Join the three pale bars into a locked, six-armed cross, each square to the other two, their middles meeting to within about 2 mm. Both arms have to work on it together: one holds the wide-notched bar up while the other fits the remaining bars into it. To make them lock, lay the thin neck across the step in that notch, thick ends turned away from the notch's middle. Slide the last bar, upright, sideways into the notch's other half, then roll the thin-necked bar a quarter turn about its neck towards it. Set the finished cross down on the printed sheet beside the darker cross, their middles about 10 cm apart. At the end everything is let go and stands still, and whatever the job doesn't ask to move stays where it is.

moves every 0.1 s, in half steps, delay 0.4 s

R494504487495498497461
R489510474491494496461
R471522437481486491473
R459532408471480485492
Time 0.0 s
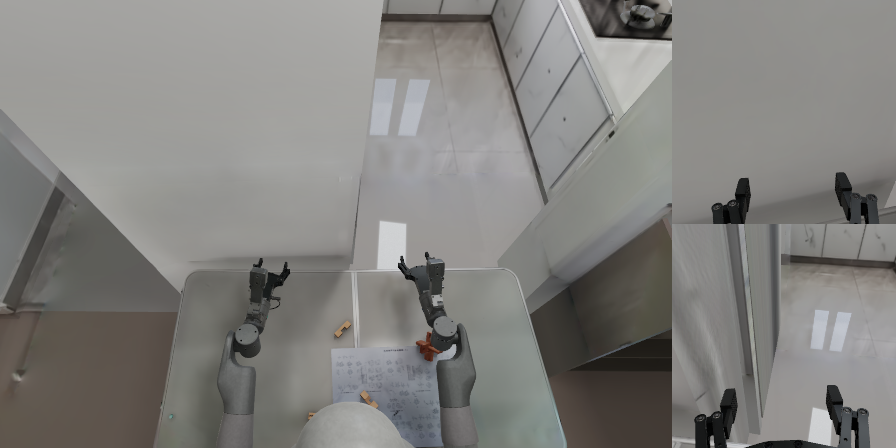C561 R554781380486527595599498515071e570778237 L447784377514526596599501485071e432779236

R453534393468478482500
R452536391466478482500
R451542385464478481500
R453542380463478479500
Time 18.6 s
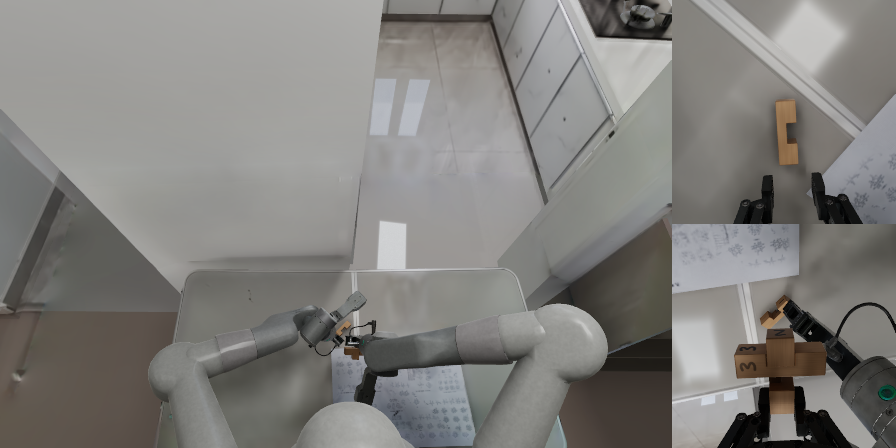C561 R508783318482593533402481499018e586675293 L494822331517597516570499429032e413734292

hold
hold
hold
hold
hold
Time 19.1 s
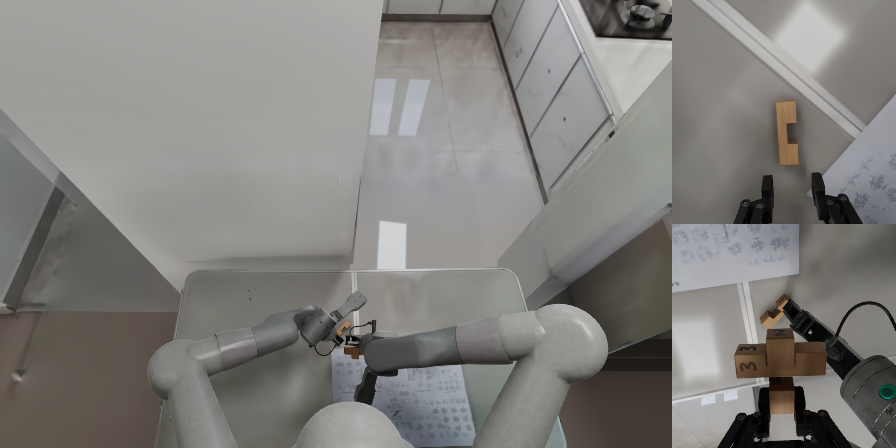C561 R508783319482593534402481500018e586675293 L494822331517597516570499429032e413733293

L501516504
L504530507
L505542505
L507546504
L505538503
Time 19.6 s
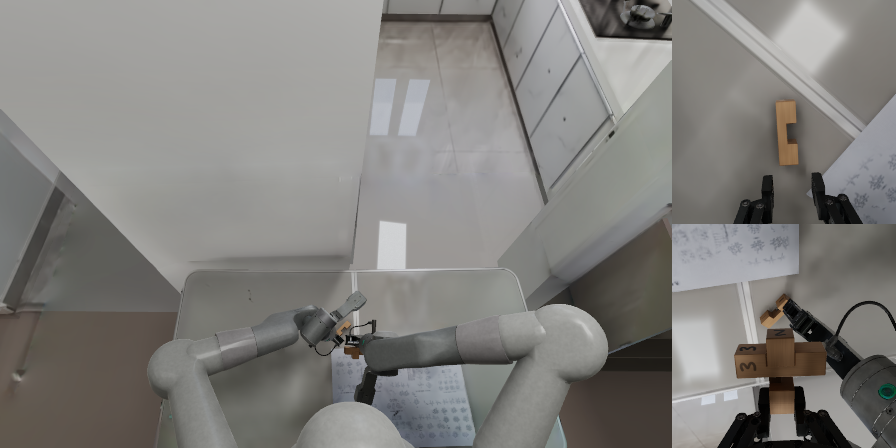C561 R508783319482593534402481500018e586675293 L494823331517597516570499429032e414733293

L502526501
L500512500
L499506498
hold
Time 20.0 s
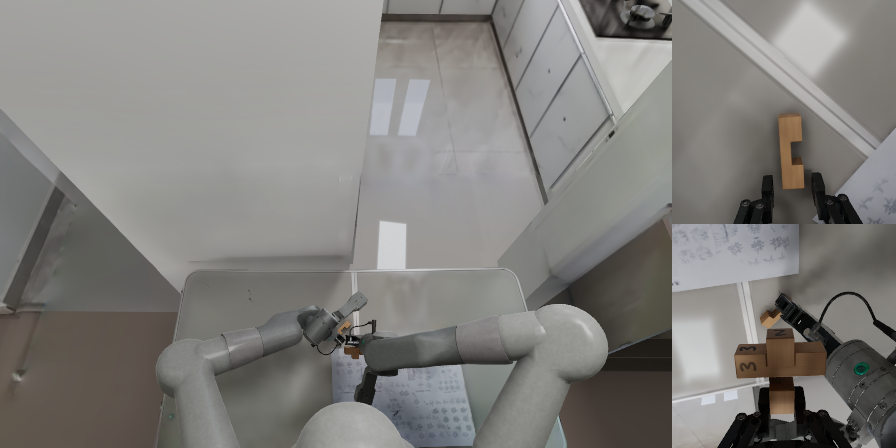C561 R508783319482593534402481500018e586675293 L495830333517597516570499429032e417736294

hold
hold
hold
hold
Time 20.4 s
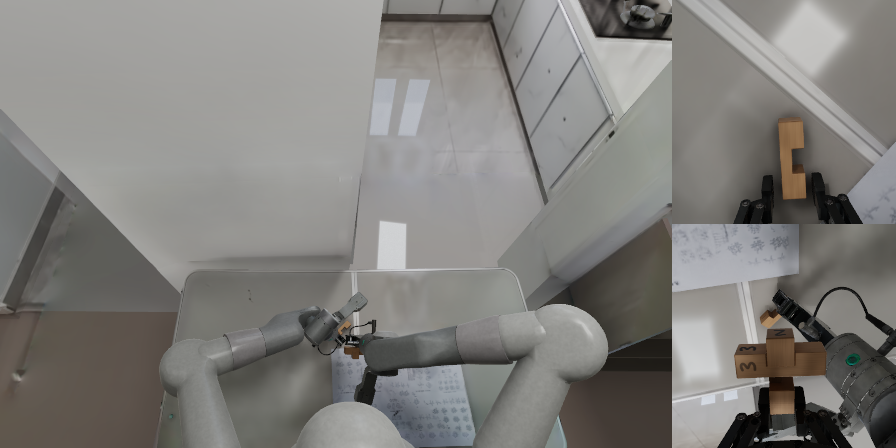C561 R508783319482593534402481500018e586675293 L495832333517597516570499429032e418737294

hold
L500500500502502499475
L500500500502502499475
L499500498500500500485
L498500501500500500491
L500500500500500500491
L500500500500500500491
L500486500
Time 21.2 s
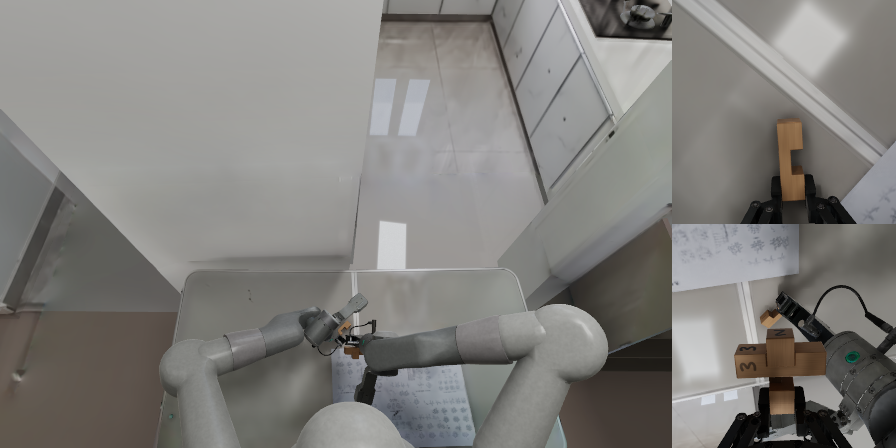C561 R508783319482593534402481500018e586675293 L495833333518597517570500428018e418737294

L500474500e496478507
L497454503498500486490e466468497
L492442502497500472490
L481444499494498448490
L481448491491498428490
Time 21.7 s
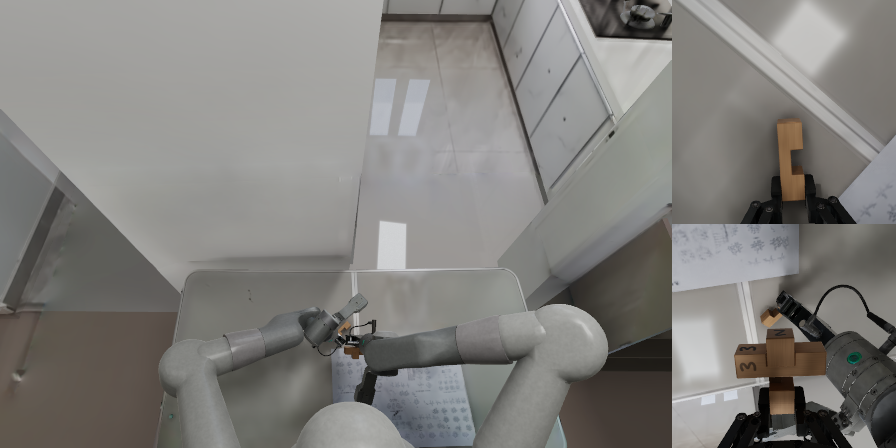C561 R508783319482593534402481500018e586675293 L495831332518597516570499428018e416736293

L463454485500498423490
L466452482512498420490
L466448472527502429490
L468446471541504437490e461528415
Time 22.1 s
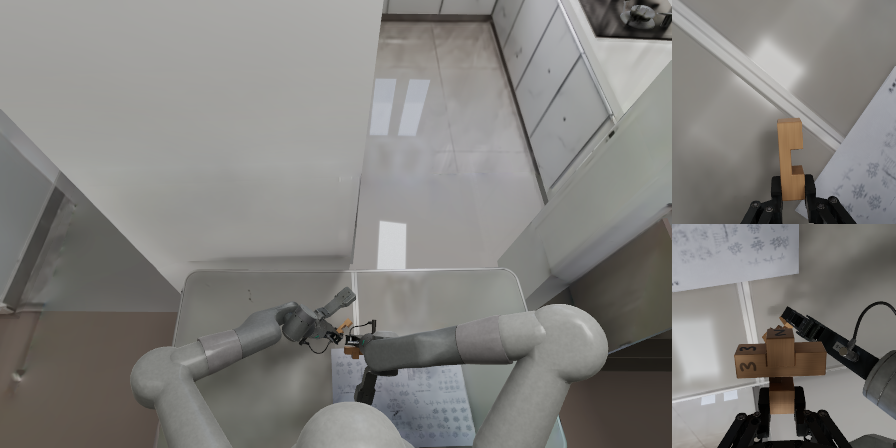C561 R508783319482593534402481500018e586675293 L495820331546588512565475428018e404731287

L477444467557512452490e477530436
L479448466567518465490
L487446468571530479490
L491450473574536491490
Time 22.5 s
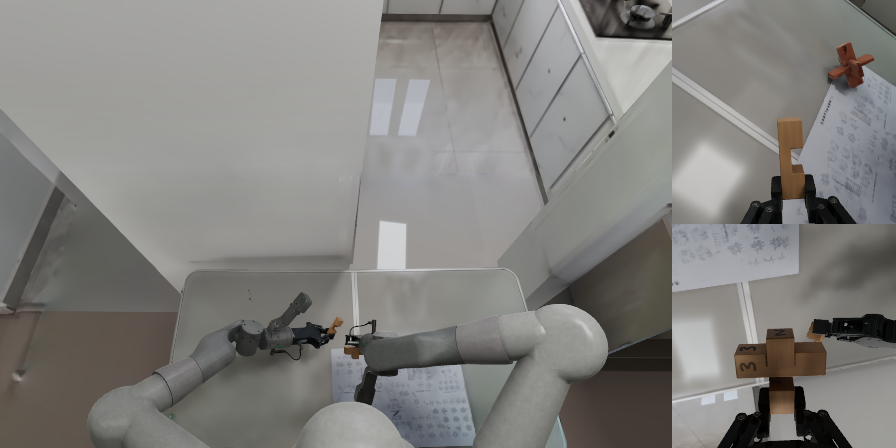C561 R508783319482593534402481500018e586675293 L491810329583553518546455423017e389731270

L501452479572538499490
L506454482569540504490
L520466490549530504490
L531480498530518504490e511510511
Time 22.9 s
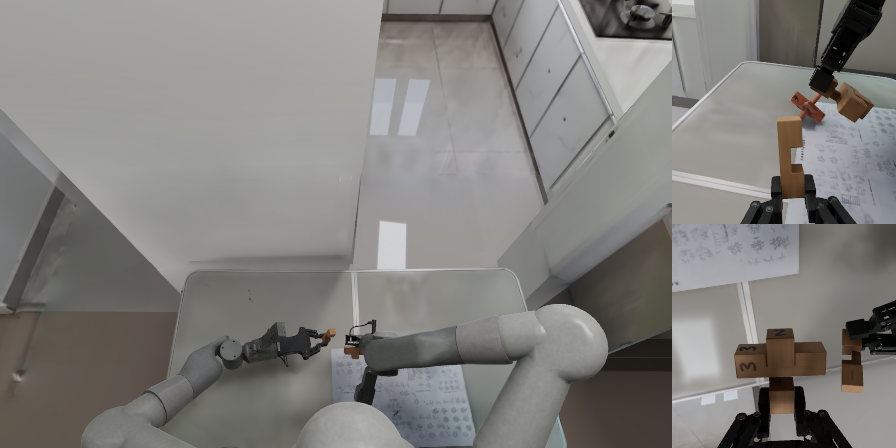C561 R508783319482593534402481500018e586675293 L487796321597515517518494402018e386735262

L531492498515508502490e510514506
L525496502
L514500498
L506498498
